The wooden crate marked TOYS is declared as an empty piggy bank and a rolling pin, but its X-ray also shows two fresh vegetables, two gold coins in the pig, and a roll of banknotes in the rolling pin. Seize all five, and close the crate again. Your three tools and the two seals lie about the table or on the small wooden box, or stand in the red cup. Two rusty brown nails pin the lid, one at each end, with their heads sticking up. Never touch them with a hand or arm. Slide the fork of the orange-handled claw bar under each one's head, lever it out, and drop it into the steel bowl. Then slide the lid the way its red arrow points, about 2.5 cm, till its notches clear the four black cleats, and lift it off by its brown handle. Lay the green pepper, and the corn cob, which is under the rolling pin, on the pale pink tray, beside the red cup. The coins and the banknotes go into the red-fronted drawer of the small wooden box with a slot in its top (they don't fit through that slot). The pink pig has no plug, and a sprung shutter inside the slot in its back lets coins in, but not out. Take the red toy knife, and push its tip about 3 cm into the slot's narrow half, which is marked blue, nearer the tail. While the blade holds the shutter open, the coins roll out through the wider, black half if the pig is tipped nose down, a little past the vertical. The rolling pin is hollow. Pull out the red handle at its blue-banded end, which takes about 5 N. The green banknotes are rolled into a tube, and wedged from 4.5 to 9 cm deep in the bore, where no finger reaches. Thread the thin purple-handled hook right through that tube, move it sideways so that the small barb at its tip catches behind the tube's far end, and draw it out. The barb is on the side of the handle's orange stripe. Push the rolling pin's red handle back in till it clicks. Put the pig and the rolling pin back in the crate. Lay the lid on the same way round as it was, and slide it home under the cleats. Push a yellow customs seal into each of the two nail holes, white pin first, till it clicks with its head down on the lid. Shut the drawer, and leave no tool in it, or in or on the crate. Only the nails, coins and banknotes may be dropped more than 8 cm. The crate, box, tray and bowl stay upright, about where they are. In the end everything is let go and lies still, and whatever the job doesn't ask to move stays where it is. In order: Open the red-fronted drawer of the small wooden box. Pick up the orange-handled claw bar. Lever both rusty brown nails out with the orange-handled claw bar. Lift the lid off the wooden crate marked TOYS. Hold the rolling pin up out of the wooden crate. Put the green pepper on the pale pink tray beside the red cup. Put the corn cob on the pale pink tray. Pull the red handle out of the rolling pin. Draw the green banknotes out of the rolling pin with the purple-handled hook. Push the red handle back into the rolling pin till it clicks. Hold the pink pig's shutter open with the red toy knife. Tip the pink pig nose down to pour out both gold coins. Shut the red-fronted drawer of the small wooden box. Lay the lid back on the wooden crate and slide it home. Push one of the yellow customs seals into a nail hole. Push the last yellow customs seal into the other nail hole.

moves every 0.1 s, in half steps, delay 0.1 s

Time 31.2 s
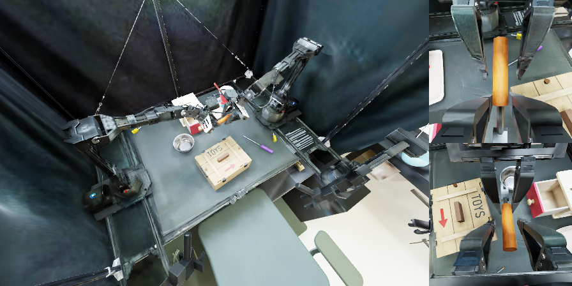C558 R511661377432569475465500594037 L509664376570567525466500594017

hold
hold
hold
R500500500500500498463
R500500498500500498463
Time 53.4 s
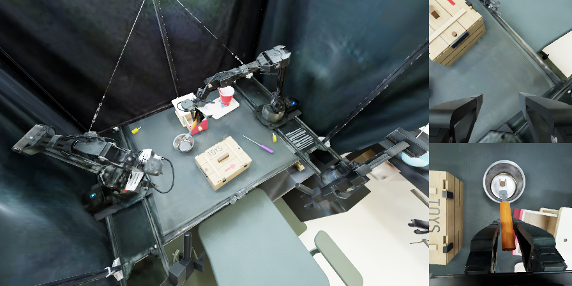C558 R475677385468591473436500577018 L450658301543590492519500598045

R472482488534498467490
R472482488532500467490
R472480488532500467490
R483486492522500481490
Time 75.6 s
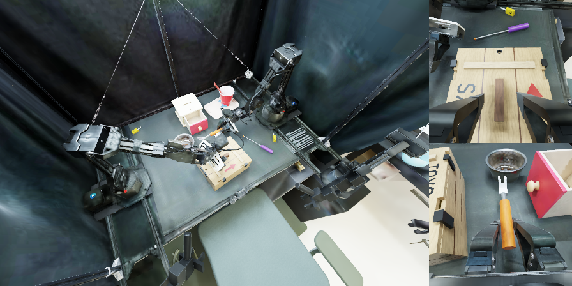C558 R502701387420549466461499592018 L514679339557572540444499583041

R517540504 L503480506
R515538504 L501482506
R515536506 L503482506
R517536504 L503482506
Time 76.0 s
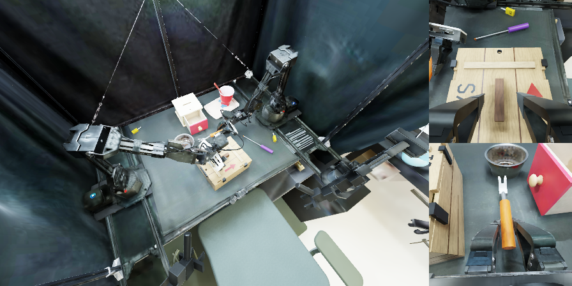C558 R503705387420549466461499592018 L514679339557572540444499583041

R515532504501498496490 L503480506
R516526502 L501482506
R515522504 L503480506
R515520506 L501482506
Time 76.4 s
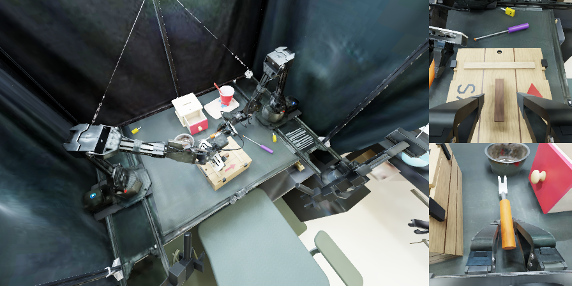C558 R502707387419548466460499592018 L514679339557572540444499583041

R515520506 L501482506
R515518506 L501482506
R515518506 L501484504
R515518506 L501484504
R515518506 L501484504
R515516506 L501484504
R515518506 L501484504
R515518506 L501484504
R515518506 L501484504
R515518508 L499486504
R515518506 L499488504
R515518506 L500494502
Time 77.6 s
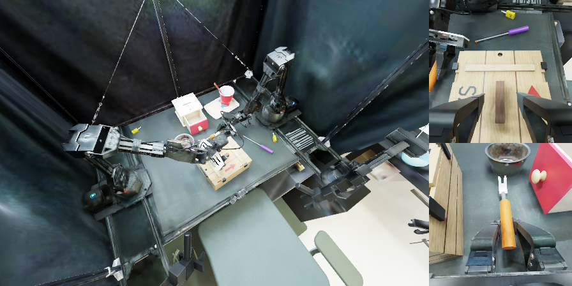C558 R503707387420548465460499592018 L514678340558571540444499583041

R515518508
R515516506
R515518508
R515518508
R515518508
R515518508
R515518508
R515518508
R515518508
R515518508
R515518508501502496524 L494518501
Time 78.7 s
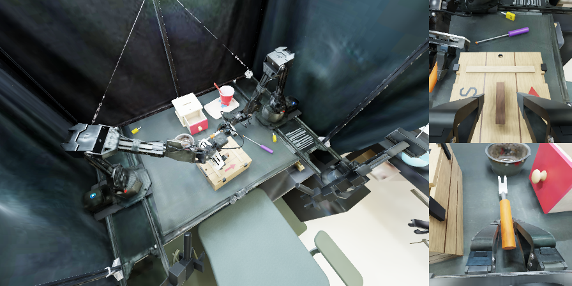C558 R503707387420548465460499592018 L515677340558571540444499583041

R515518508501502496524 L492532499
R515518506501500494519 L490546499
R517522506503498494500 L492554499
R517522506503498494500 L494562501501502506500
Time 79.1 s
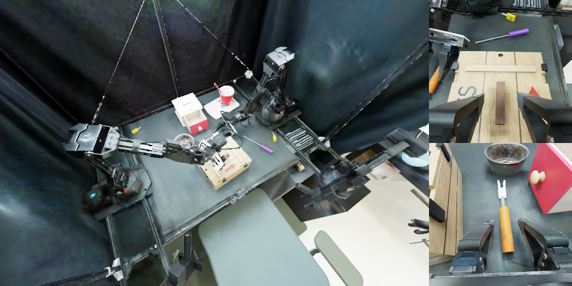C558 R502707387419548466461500592040 L514679340560569541443501582041

R515518506503500495500 L494564501501502506500
R519492520 L494552499501502508500
R522464527 L492538499501502508500
R520444526 L492528499499502506500
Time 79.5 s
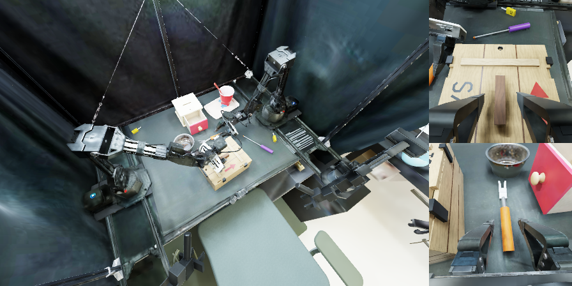C558 R503704387419548465460500592040 L515685340560569541443501582041

R517438522501502496500 L490526499
R518452516 L490526499
R521454505503498494500 L490524499501500506500
R523450495503496494500 L490522499501500506500
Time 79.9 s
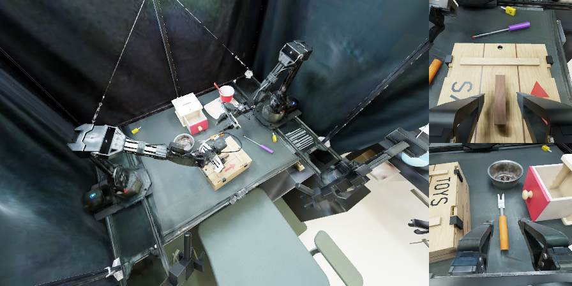C558 R505691389419548465460500591040 L515685340560569540444501583041

R523450489501494494500 L492522499499500506500
R536462469503488490500 L492524497499500506500
R548476455504484485500 L492522497
R552484450504482485500 L492524497501500506500
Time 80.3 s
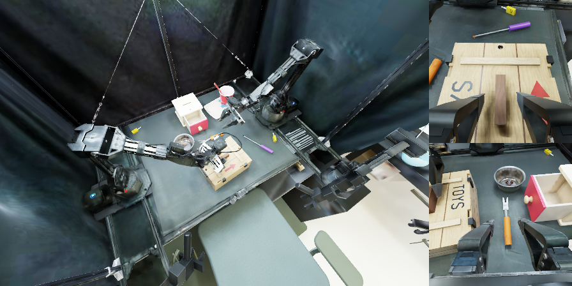C558 R510682386423551461456501590040 L515685340560569540443501582041

R553490448506482487500 L492524499
R557494448508480487500 L492522497501502506500
R559498445508480485500 L492524497499502506500
R561496443510480484500 L492524497499500506500
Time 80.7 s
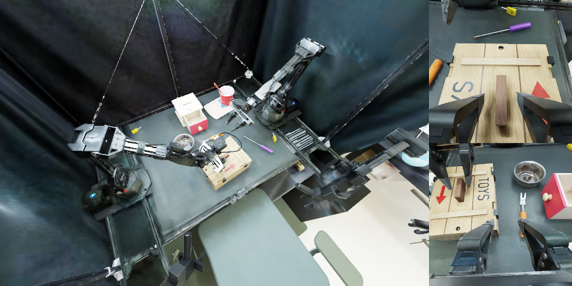C558 R520678377432557454446503584040 L515685340560569541443501582041

R561496443512480484500 L492524497499500506500
R555498448512480486500 L492522499501500506500
R537502462509486491500 L492522497501502506500
R528504470509490493500 L492522499501500506500
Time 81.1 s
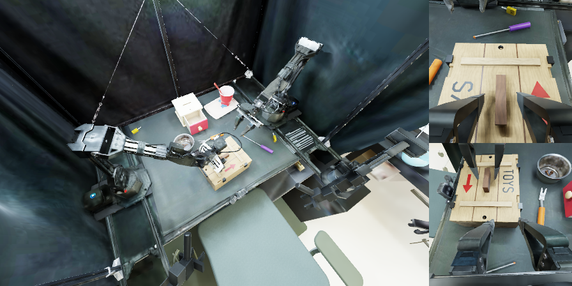C558 R531676368443564450437504577040 L515685340560569541443501582041

R526504472511490494500 L492522497499502506500
R526504472512490496500 L492524497499500506500
R523506477512490496500 L492522497499500506500
R517506479510492497500 L492522499
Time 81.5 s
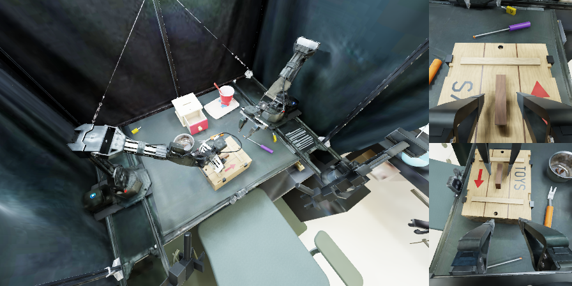C558 R536675363447568449433503574040 L515685340560569540443501582041

R514508482508494497500 L492522499
R512510484508496497500 L492522499
R512510484508496497500 L492522499501500506500
R512510484508494497500 L492522499501500506500
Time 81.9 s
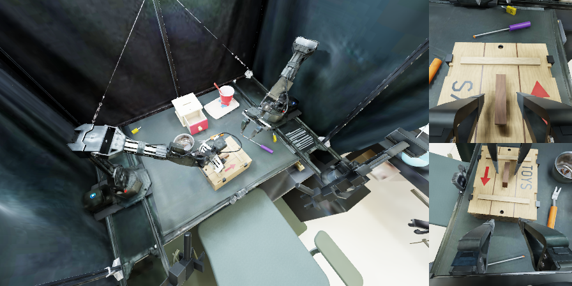C558 R539675361449570450431502572040 L515685340560569540443501582041

R510510484506494497500 L492522499501502506500
R507510489506496497500 L492522497
R503510494 L492522497
R499510496 L492522499
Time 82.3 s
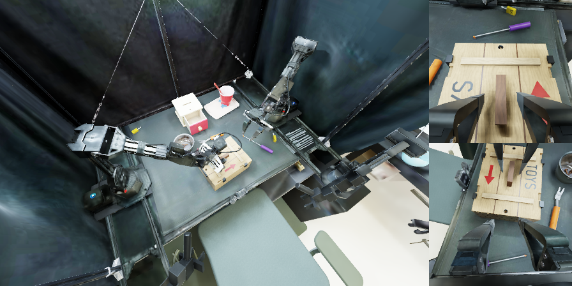C558 R541674359451571450430501571040 L515685340560569540443501582041

R499512496 L492522497
R499512496 L492522497
R499512496 L494522497499500506500
R499512496 L492522497
R499512496 L492522497
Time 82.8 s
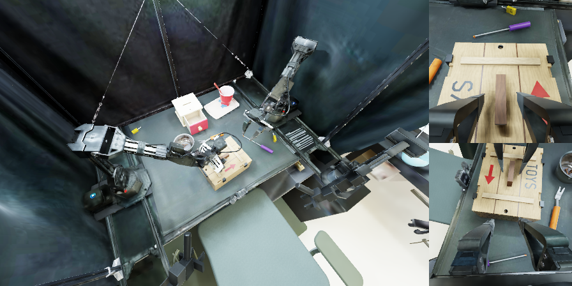C558 R541674359451571450430501571040 L515685340560569540443501582041

R499512496 L494522497
R499512496 L492520499
R499512496 L492522499
R499510496 L494522497
R499512496 L494522497
R499512496 L492520499
R499512496 L492522499
R499512496 L492520499
R499510496 L494522497
R499512496 L492522499
R499512496 L494522497
R499512496 L492522499
R499512496 L492522499
R499512496 L494522497
R499512496 L492522499
R499512496 L492522499
R499512496 L494522497
R499512496 L492524497501502506500
R499508496 L492528497501502508500
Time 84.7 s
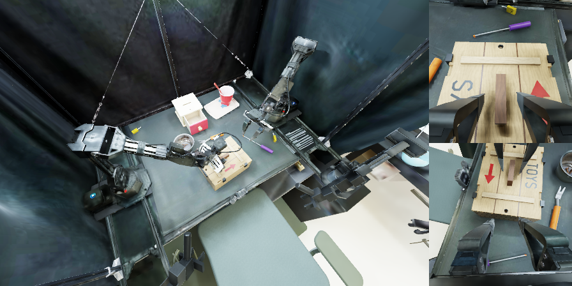C558 R541675359451572451430501571040 L515685340560569540443501582041

R500504498 L491532495501502508500
L491532493501502508500
L491528495501502508500
L491528495499502508500
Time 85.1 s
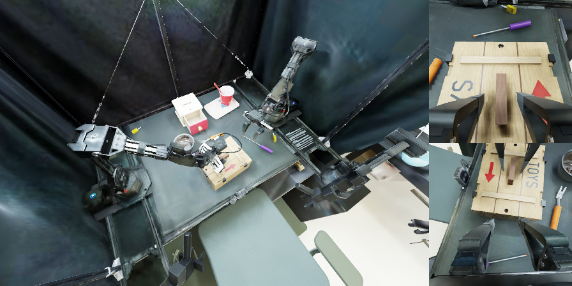C558 R541676359452572451429500571040 L515686340560569541444500583041

L491526495499502506500
L493526493499502506500
L493524495499500506500
L491524495501500506500
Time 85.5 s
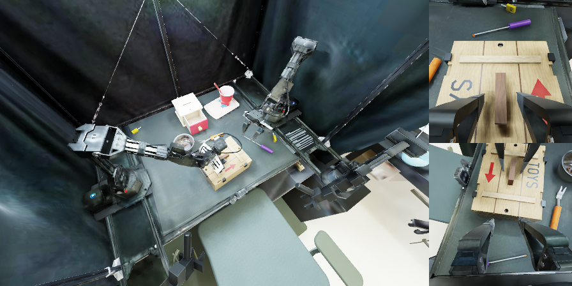C558 R541676359452572451429500570040 L515686340559570540444500583041

L491524495501502506500
L493524495501502506500
L491524493499502506500
L491524495499500506500
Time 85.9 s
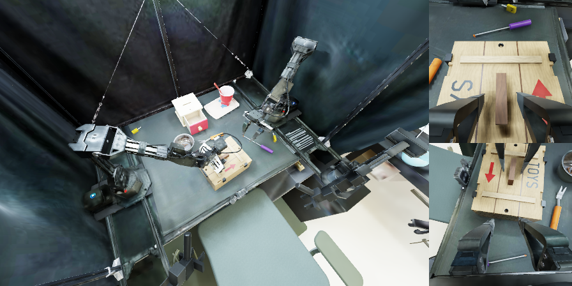C558 R541676359452572451429500570040 L515686340559569541444500583041

L491524493499502506500
L491524493499502506500
L491524493499502506500
L493522495501502506500
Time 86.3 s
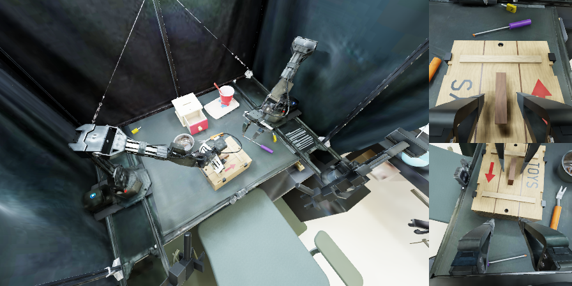C558 R541676359452572451429500570040 L515687340559570540443501582041

L491524495501502508500
L491524493501502508500
L493524493501502506500
L493522495
L493524493499502506500
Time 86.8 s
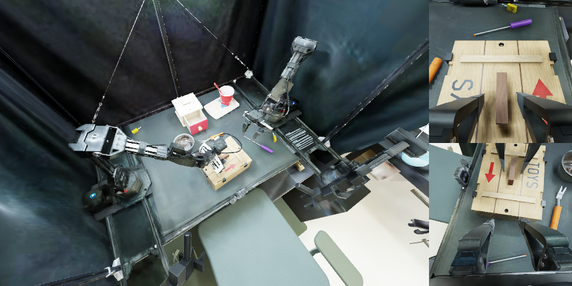C558 R541676359452572451429500570040 L514687341559570541444500583041

L491524493499502506500
L493524493499502506500
L493524493499502506500
L493524491499502506500
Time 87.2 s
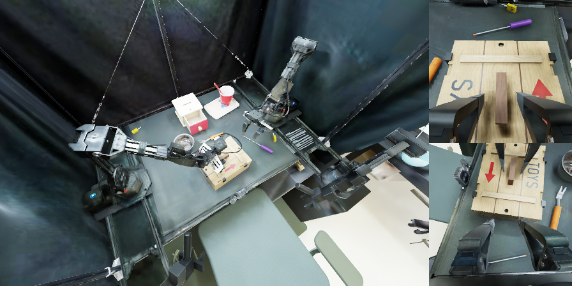C558 R541676359452572451429500570040 L515687340559570540443500582041

L493524493501502506500
L493524495501502506500
L491524495499502506460
L491522493499500506460
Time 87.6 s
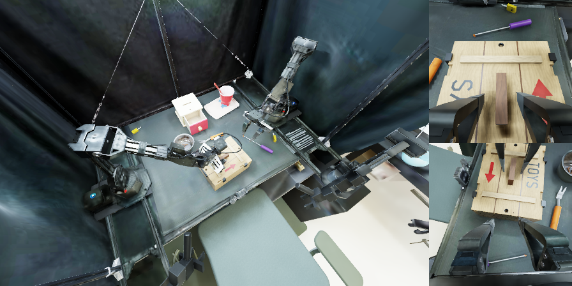C558 R541676359452572451429500570040 L515687340559570541444500583034

L491524493499500506474
L493522493501502506487
L493522495501502506487
L491522495501502506487
L491522495501502506490
L491522495501502506490
L502514500
L511508507501500504490
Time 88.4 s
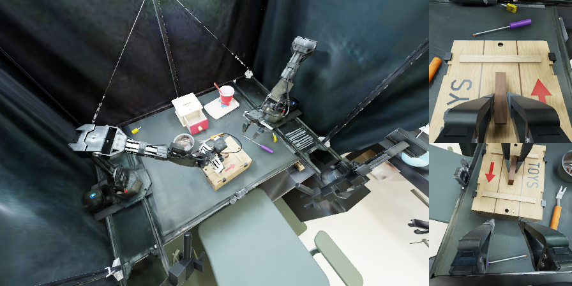C558 R541676359452572451429500570040 L515687340559570540444500583014

L515508508
L516508512
L511508507
L509508507
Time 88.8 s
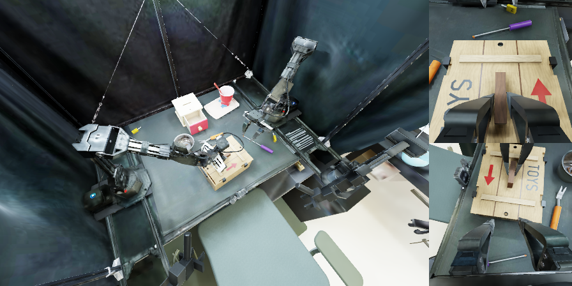C558 R541676359452572451429500570040 L517686342559570541443500582014

L511508507
L509510509
L511506509
L515504508
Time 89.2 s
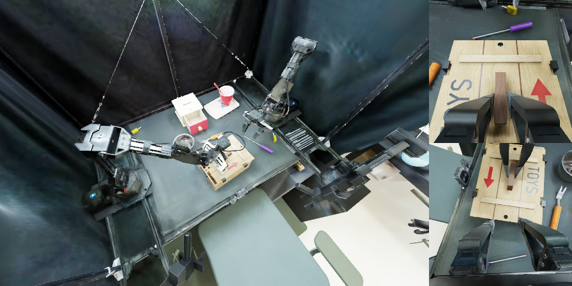C558 R541676359452572451429500570040 L518686343559570541443500582014

L511504509
L507506505
L502510502
L502510502
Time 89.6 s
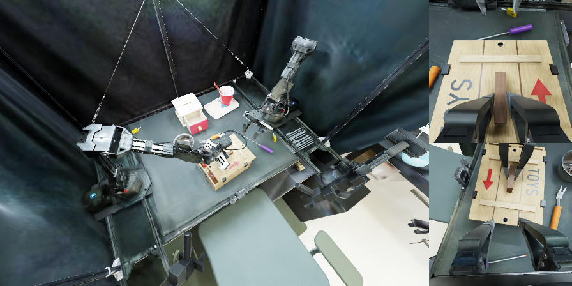C558 R541676359452572451429500570040 L520686344559570541443500582014

L502508502
L500510502
L500508502
L502508500
L502510500
L502508500
L502508500
L500510500
L500508500
L502508500
L500510500
L500508500
L500510500
L500510500
L500508502
L500508502
L500508500
L500506500
L502506500
L500506500
L500506500
L502506500
L500490500
L500472498
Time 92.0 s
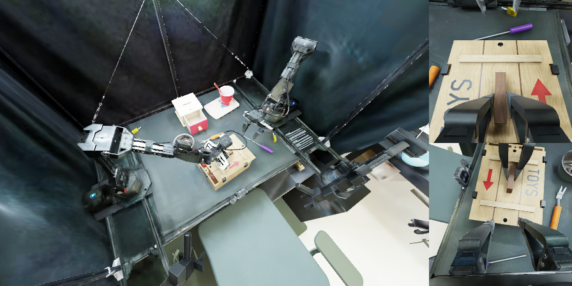C558 R541676359452572451429500570040 L520686344558570541444499583014

L497454492500502498490
L494438489
L472448472
L451464456
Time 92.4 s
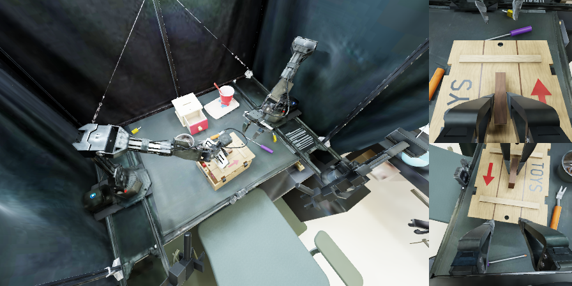C558 R541676359452572451429500570040 L518680343558571541444499583014

L435482442500502502490
L452494458
L452496460
L442498458
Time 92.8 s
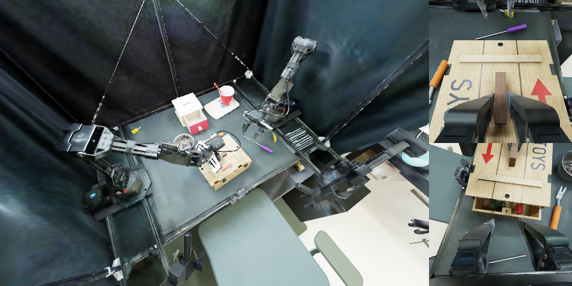C558 R541676359452572451429500570040 L510676336558571540444499583014

L432496449
L454498458
L450502461
L440506460
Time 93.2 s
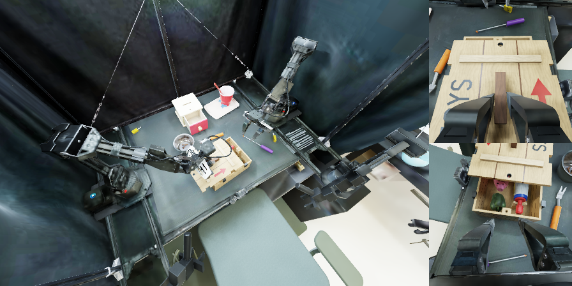C558 R541676359452572451429500570040 L501675329558571540444499583014

L430506449500502500490
L452508460
L450508463
L442510460
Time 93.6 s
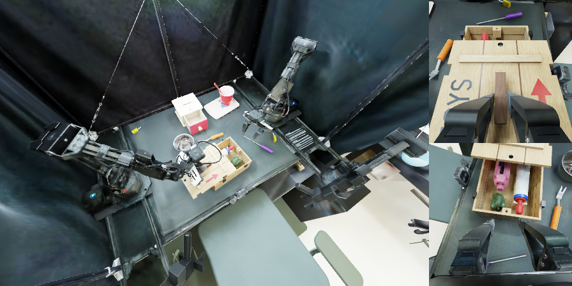C558 R541676359452572451429500570040 L492674322559570540444501583014

L432510449
L452510462
L451518467
L442522464
